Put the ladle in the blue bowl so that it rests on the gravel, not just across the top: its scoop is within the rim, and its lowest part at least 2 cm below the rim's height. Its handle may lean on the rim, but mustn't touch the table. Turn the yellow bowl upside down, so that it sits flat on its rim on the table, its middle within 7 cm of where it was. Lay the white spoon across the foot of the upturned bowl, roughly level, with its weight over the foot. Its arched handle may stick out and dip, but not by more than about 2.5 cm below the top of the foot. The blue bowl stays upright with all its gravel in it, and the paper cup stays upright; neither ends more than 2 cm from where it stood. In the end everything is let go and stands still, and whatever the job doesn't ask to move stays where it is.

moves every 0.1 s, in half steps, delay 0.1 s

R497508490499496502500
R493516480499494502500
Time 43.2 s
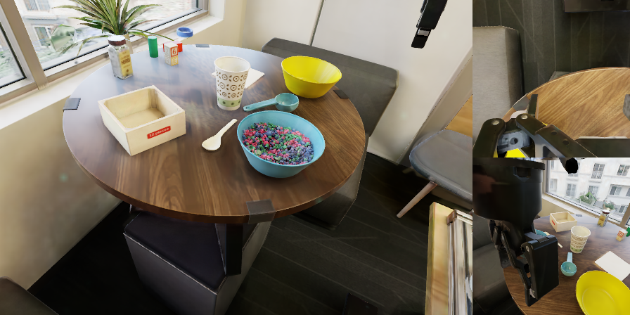C542 R597541390518598508454516413087e668475298

R475532471498486506492
R459544462496478509492
R438550467497474514487
R427552471496470516493
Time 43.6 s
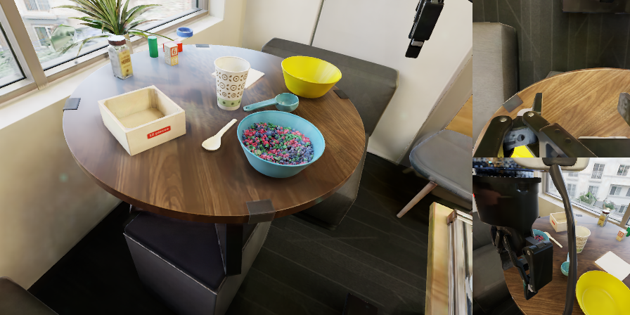C542 R592547387516598508460514409077e668475298

R426548480494472515495
R420546495494474515493
R414544507494474515493
R406544515493474512493
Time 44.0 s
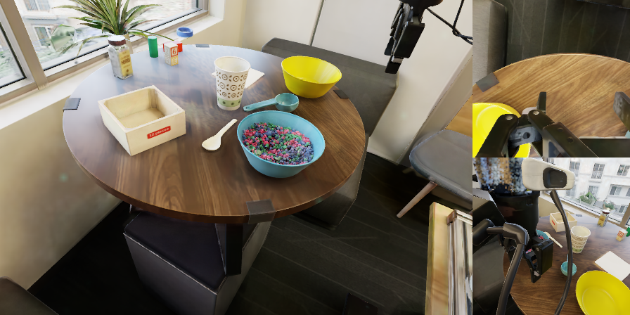C542 R581554385509599508472511405065e666474300

R426534514494480510500
R424532518494480510493
R416528523493478512493
R406530525493476512495
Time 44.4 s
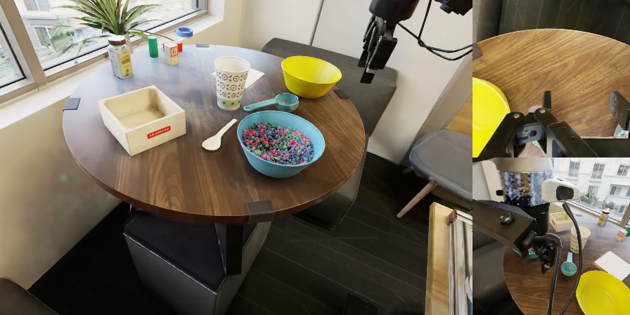C542 R571560386504600507481508402057e660474305

R424522524494480510500
R420524529494480510495
R414524533494478510495
R404524537493476512495
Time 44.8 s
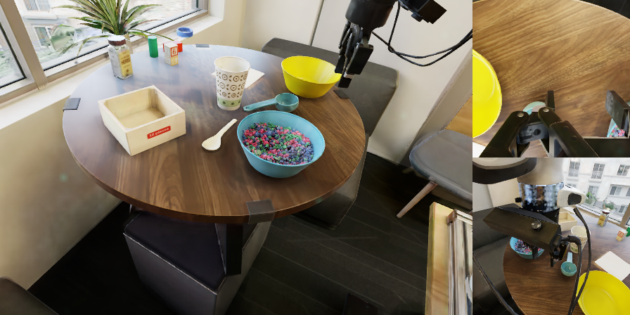C542 R561565388500600505491505401052e652474310

R423518532496480511500
R420518539496480511500
R416518544496478511500
R411516547496476511500
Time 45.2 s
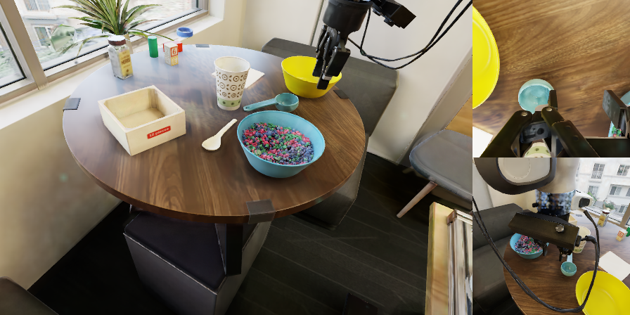C542 R551569391495600503500503400052e644476315

R421512542496480509500
R426512540496482509500
R433508538496484509500
R440506537496486509500
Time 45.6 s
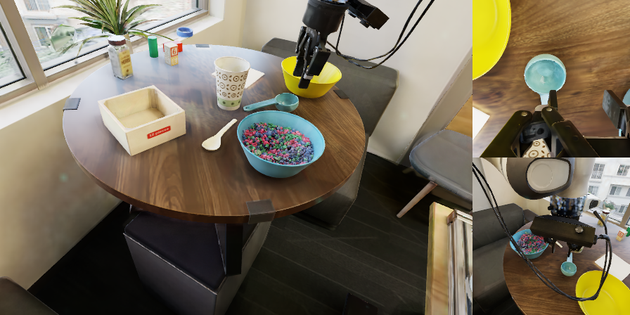C542 R541571396492600500509501400052e636478319

R448504533497488507500
R454502529497490507500
R462500526498490506500
R467498524498492506500
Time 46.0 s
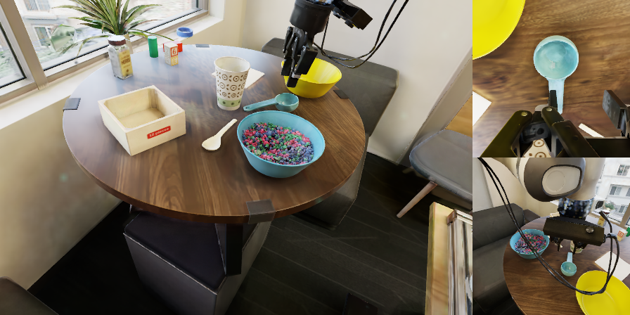C542 R536573399490600499514500401052e632480322

R470498521498492506500
R473498519498492506500
R473498519498494506500
R477498519496494505500
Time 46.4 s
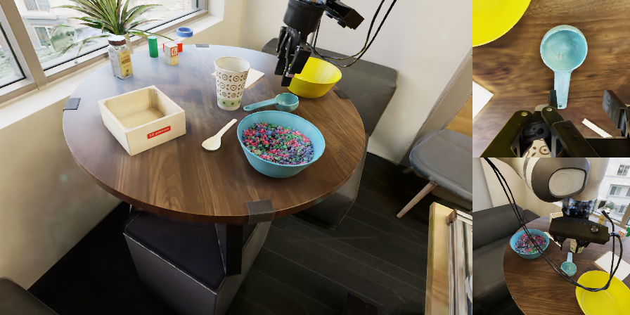C542 R533573400490599499516501401052e629481324

R483496517496496505500
R488496515496496505500
R491494512
R493492508
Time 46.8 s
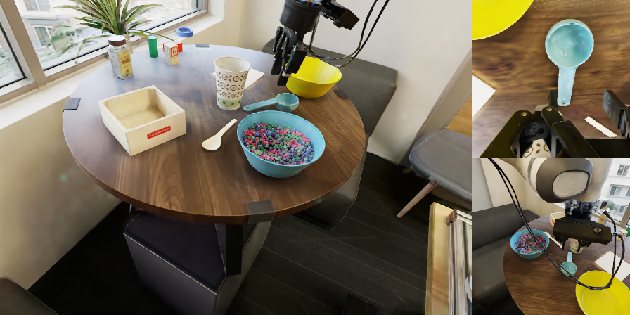C542 R532574401489599498517500402052e628482325

R493492508
R495494507
R499496504
hold
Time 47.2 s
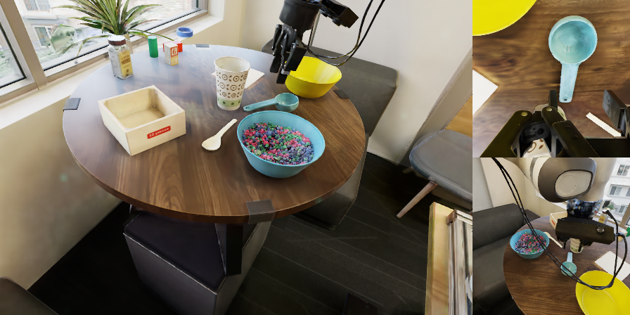C542 R531573402487599497518500402052e627483325

hold
hold
hold
hold
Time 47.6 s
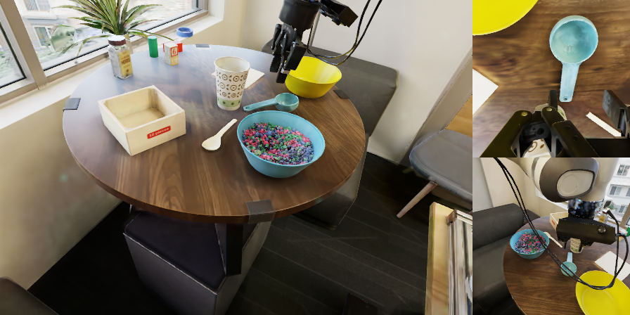C542 R531573402487599497519499402052e626483326

R499510497502500494500
R498522499502502490500
R494546500505502481500
R490568503507504471500
R489586506511504468500
R488594508511506466500
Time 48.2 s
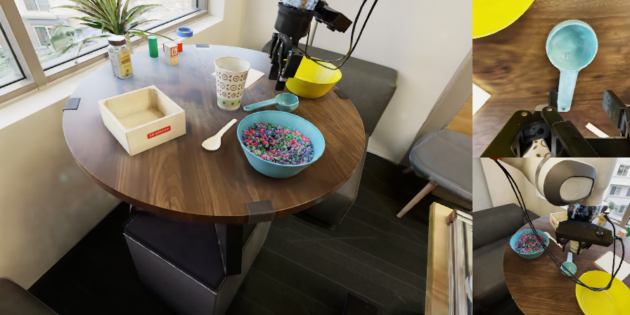C542 R531581401497600496519497402052e622486327

R491586512510506474500
R497572514509506482500
R501546513508506490500
R501524513509506495500
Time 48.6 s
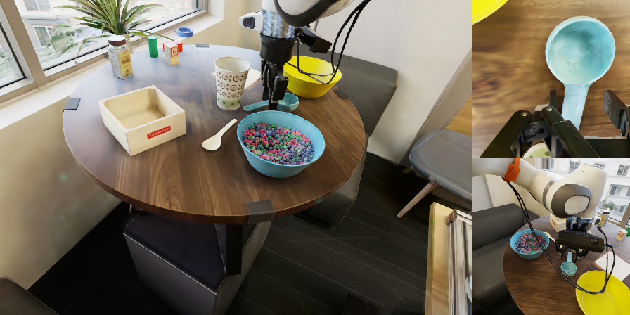C542 R530594401507600496519495402052e615491330

R501508513510504497460
R499502514512504498460
R499500514512504498460
R499500514512504498461
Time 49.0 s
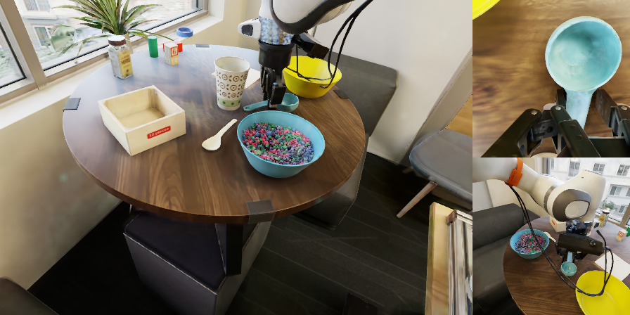C542 R530595401507600496518495402028e614492331

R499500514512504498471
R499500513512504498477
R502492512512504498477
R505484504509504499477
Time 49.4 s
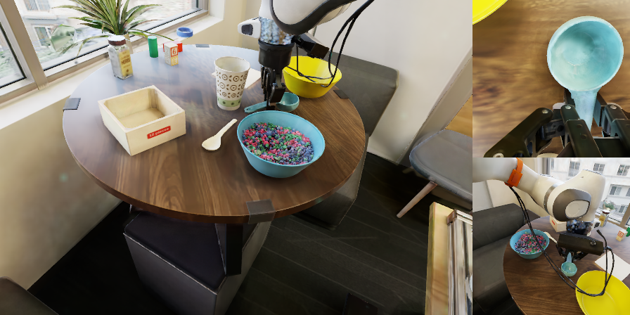C542 R530595402508600499518497402023e614491331

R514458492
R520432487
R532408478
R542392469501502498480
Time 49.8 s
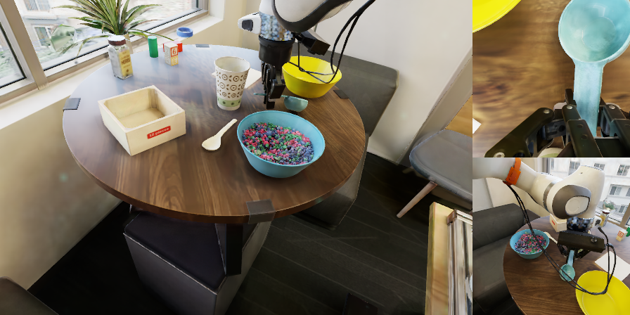C542 R530590403507600501517500401012e616490329

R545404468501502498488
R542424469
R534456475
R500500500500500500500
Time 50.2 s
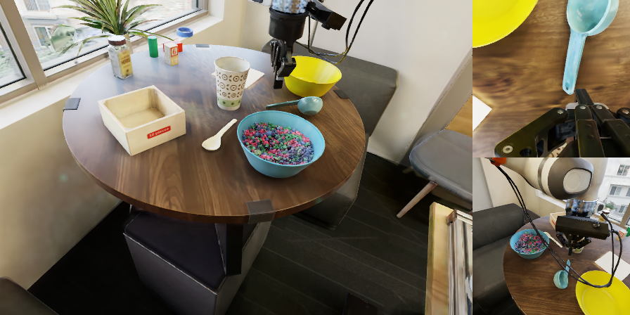C542 R533577401506600501517500401000e621486327

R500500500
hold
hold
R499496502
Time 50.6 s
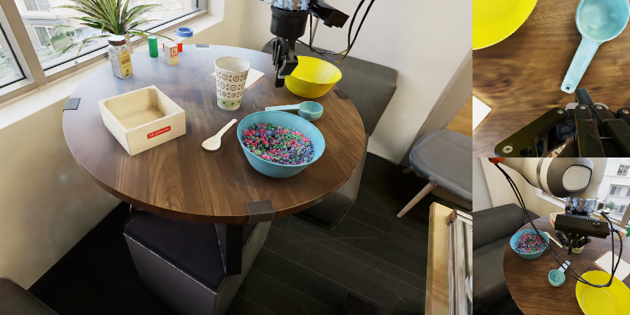C542 R533577401507600501517500401000e621486327

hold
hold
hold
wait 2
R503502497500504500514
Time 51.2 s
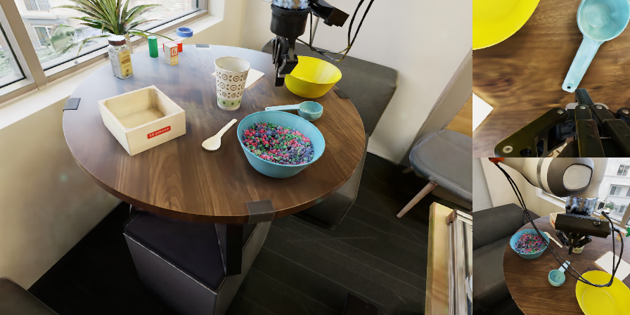C542 R533577401506600501517500401000e621486327

R506502496500506500507
R514506492500516500521
R521508491498524499513
R531512486498534499532
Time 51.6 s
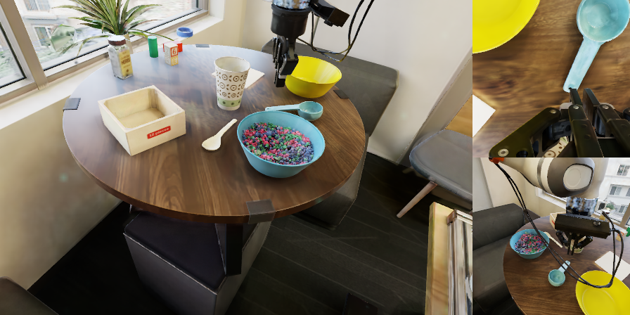C542 R534577402507600501512501401020e621486327

R540514481498540499523
R541514477498540499523
R539510472498538499513
R532504474499530502506
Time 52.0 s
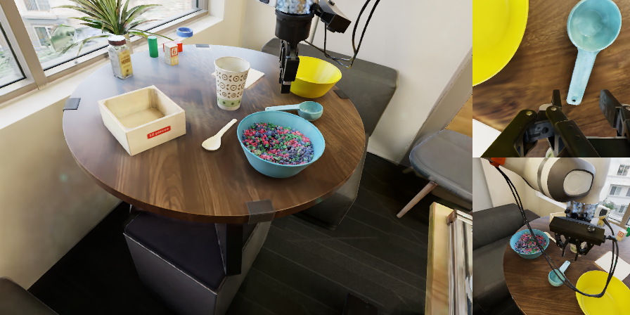C542 R538580402509600500493500400052e622485326

R527502474499524504500
R521510478499516504500
R516518481499510504500
R512542481499506504500
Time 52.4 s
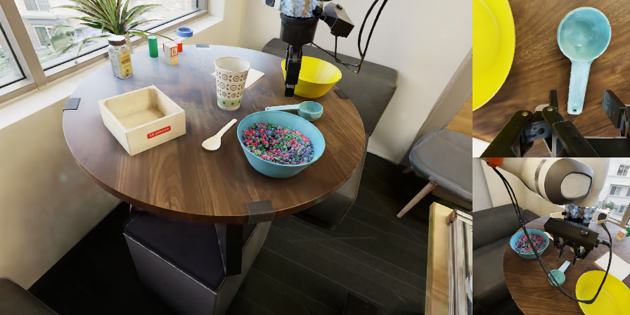C542 R541581401510600499485500401051e623485326

R512560481500504504500
R509570482500504504500
R508574484
R505558487
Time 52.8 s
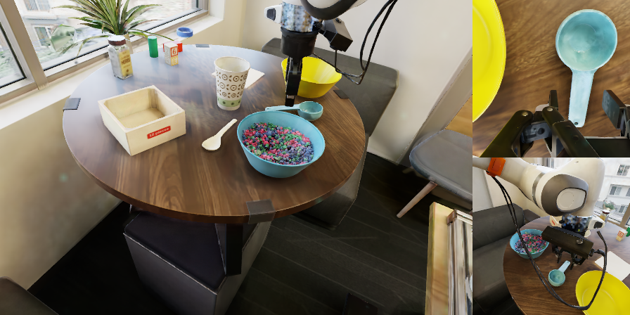C542 R542589400510600499485501401051e623485326

R503542488
R500524489498504506460
R498514488498504506460
R498508488498504506460
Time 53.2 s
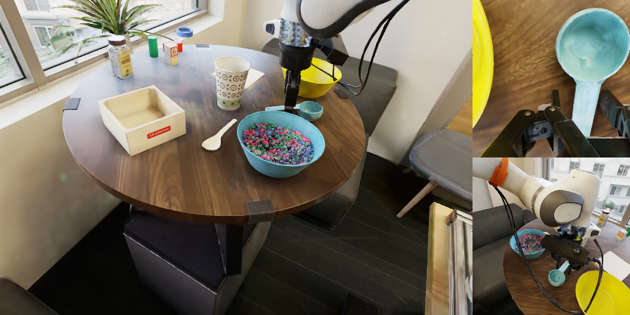C542 R543594400510600499485501401037e622486327

R498508488498504506463
R498508488498504506473
R498508488498504506478
R502498490499502504478
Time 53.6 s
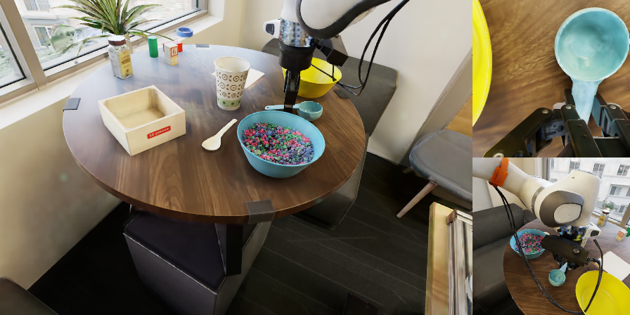C542 R542594400509600499484500401022e622486327

R504490489499502502478
R504464489
R504438489
R504410489
R507392488
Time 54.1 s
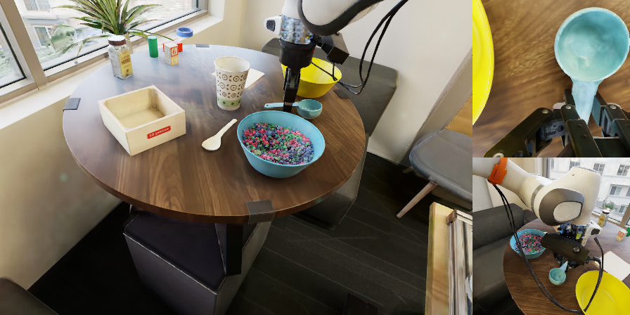C542 R542590400507600499483501401022e623485326

R508402490
R508420490
R509450493
R509472493
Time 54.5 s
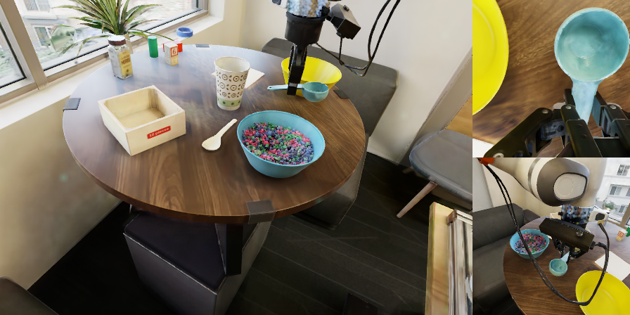C542 R541578400506600499483500401022e627483324

R509486495
R509488495
R509488495
R509488495
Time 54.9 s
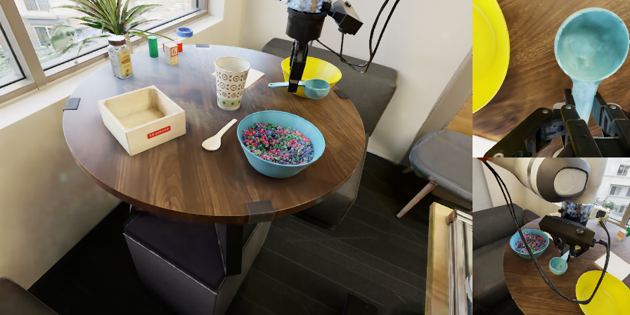C542 R542578399506600499483500401022e627482324

R506490496
R505490498
R503494499
R502496501
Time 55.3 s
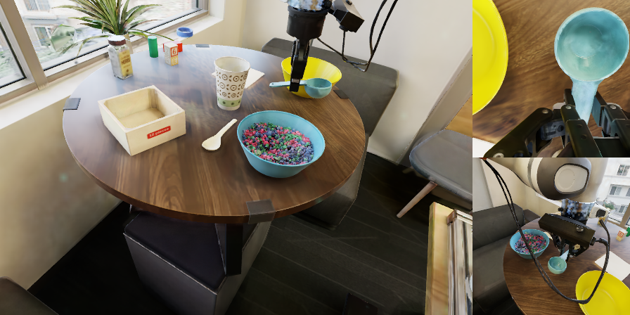C542 R542576399507600498483499402022e627482324

hold
hold
hold
hold
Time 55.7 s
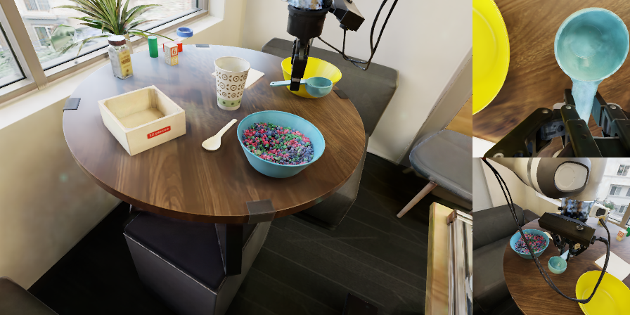C542 R542576399508600499483500401022e627482324

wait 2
R497496490499496502490
R494492483499490504490
R482484459497480507490
R475478437496470509490
R469478419496460511490
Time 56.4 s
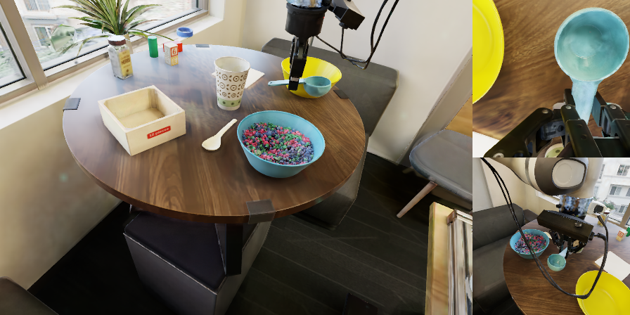C542 R540574395506600499488500401022e628481322

R468482408495456513490
R472488414495458513490
R471496415494458515490
R467502414493458517490
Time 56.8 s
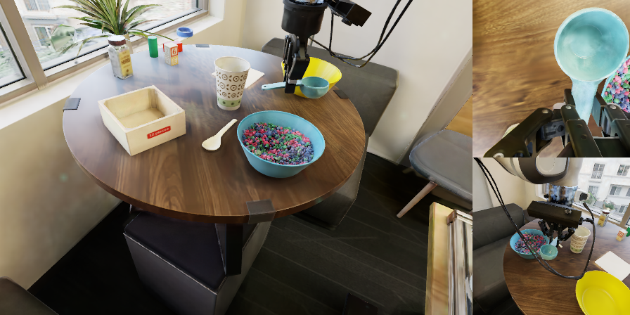C542 R535570383504600499508499400022e631480319

R467506420493460519490
R462508416493460519490
R461508414492458520490
R461508418493462519490
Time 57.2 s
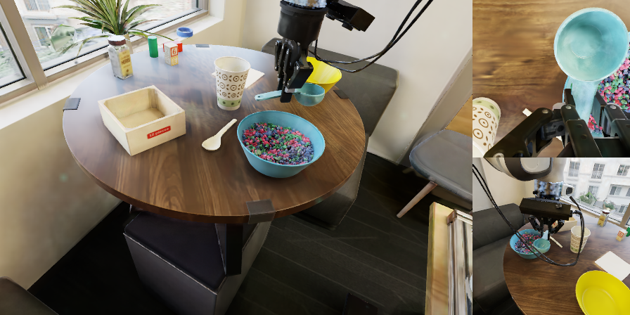C542 R529570371500600497527498404022e633478316

R461508414493460519490
R462508412492460520490
R463508419493462519490
R463508419493462519490
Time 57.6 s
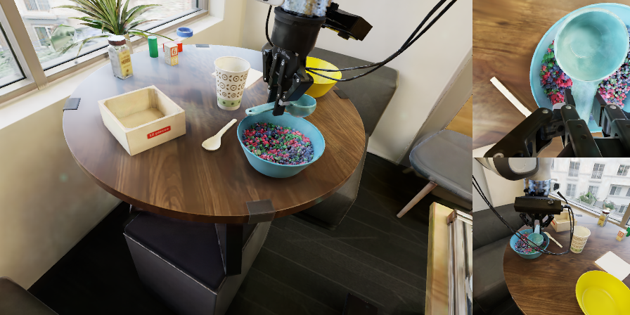C542 R524571358495600495544498410022e634478313

R461506418493460519490
R465506430493466519490
R473506444493472517490
R483514467495482513490
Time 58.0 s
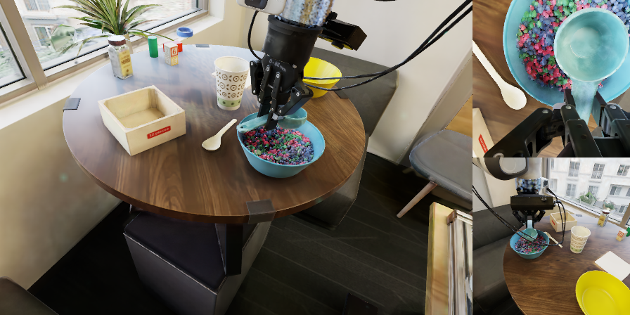C542 R519571347491599492558499419022e635477312

R491522484494488510490
R494540493494492509490
R493554495494496509490
R493560497494496509490
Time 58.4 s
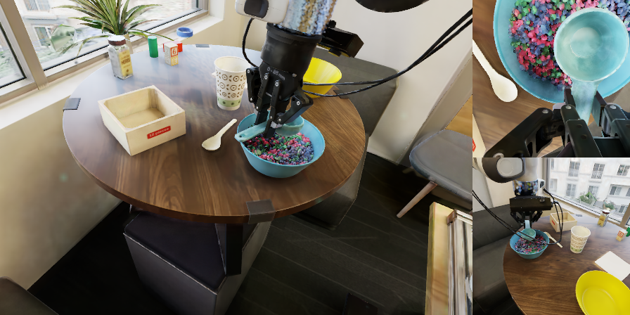C542 R519574345491599492561499421022e635477311

R490562498494496509490
R487550499494496509490
R486536499494498509490
R485524500495498507518
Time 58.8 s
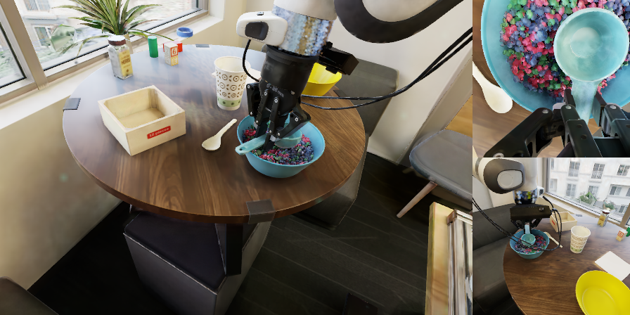C542 R520580345490599491561499421022e634478312

R485518500495498507518
R485516500495498507518
R485514500495498507509
R485506500495498507500
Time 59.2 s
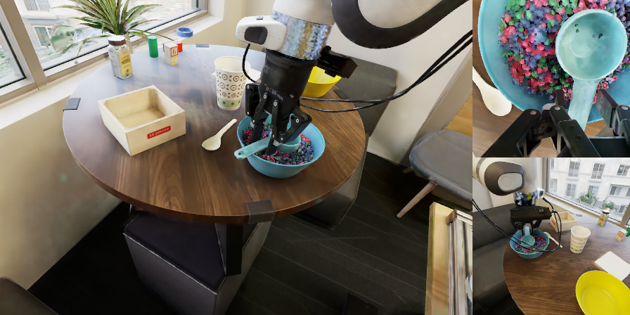C542 R520581345491599491561499421040e633478312

R485496500495498507500
R489480511498494506500
R493464519499490504500
R499450540503480499500
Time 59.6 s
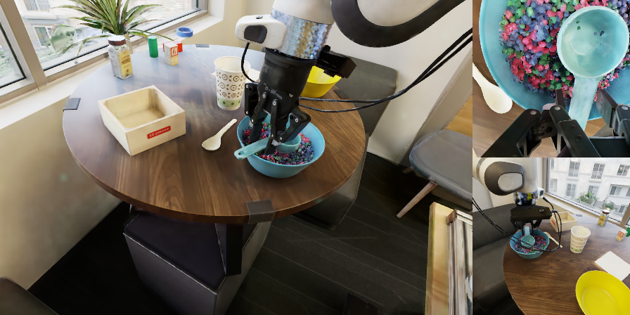C542 R518580345489599491562500422040e633478312

R511442560505472493500
R518448585506464490500
R523458599508460486500
R518474586508466486500
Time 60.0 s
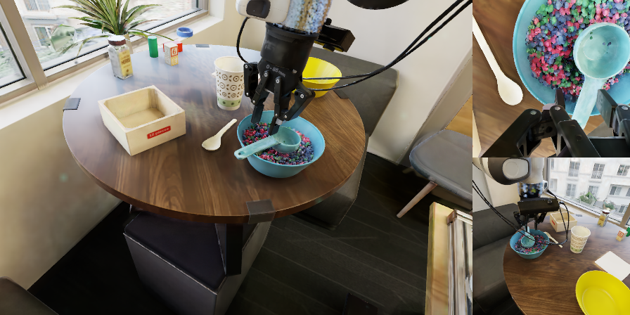C542 R521571353493599492573500431040e633478313

R512490589508464484500
R511498592507462483500
R506502582506466485500
R507504591504464484500
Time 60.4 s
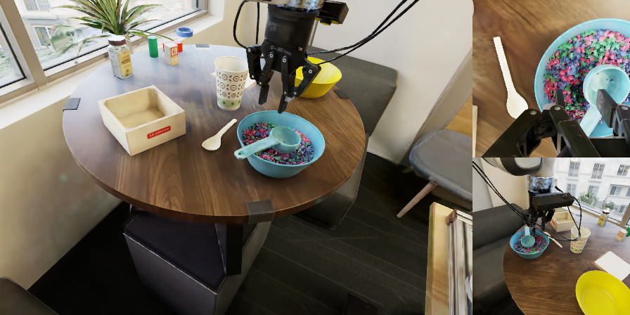C542 R524569364501600496583497444040e630479316

R509504596505462483500
R508504585504466484500
R509504592505464483500
R511504597503462482500
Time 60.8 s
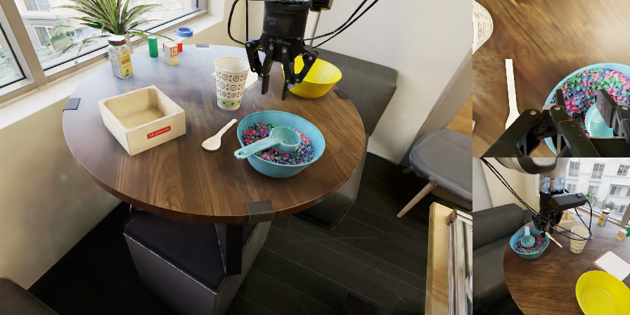C542 R527569375508600499590492458040e625482320

R508504585502466484500
R509504592501466481505
R511504597501462481505
R508504585500466483500
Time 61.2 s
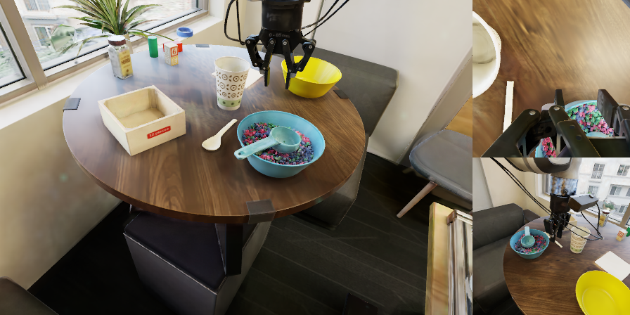C542 R529569387516599503595485473045e621485324

R509504592499464480500
R511504597499462480500
R507502586498468482500
R507506591497466481500
